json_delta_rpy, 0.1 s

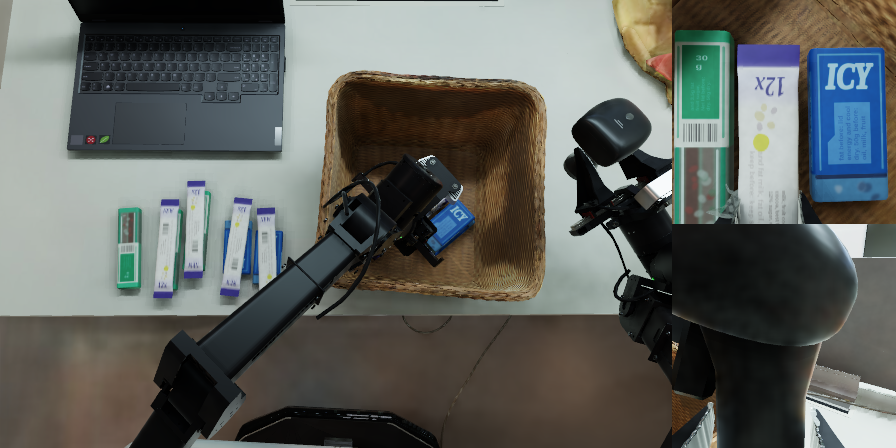R 496 -295 224, 81 57 17, 58 -82 0, 46. L 432 -78 56, 29 -34 -90, -73 -68 2, 27. Camera 214 24 914, 23 1 -97, 6 -100 0

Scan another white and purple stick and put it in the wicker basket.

{"right": {"grip": 0.01}, "left": {"position": {"x": 0.3, "y": -0.1, "z": -1.6}, "rotation": {"roll": -0.1, "pitch": 0.0, "yaw": -0.2}, "grip": 0.46}}
